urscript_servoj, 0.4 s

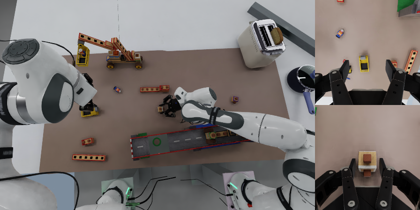R joints -3 36 44 -111 40 157 -97, 509 96 23, -5 70 -71, 100 7 0, 47. L joints -3 -9 -3 -100 0 91 84, 506 396 337, 0 0 -100, -100 -7 0, 68. Camera 324 140 934, 23 -2 -97, -5 -100 1
servoj([-0.0528, 0.6314, 0.7724, -1.9341, 0.7011, 2.7444, -1.6918]) # right
rq_move(117) # right
servoj([-0.0499, -0.1537, -0.0461, -1.7480, -0.0076, 1.5856, 1.4683]) # left
rq_move(58) # left

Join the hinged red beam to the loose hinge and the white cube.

servoj([-0.0506, 0.6127, 0.7688, -1.9350, 0.7016, 2.7301, -1.6790]) # right
rq_move(116) # right
servoj([-0.0494, -0.1518, -0.0486, -1.7514, -0.0082, 1.5908, 1.4425]) # left
rq_move(56) # left
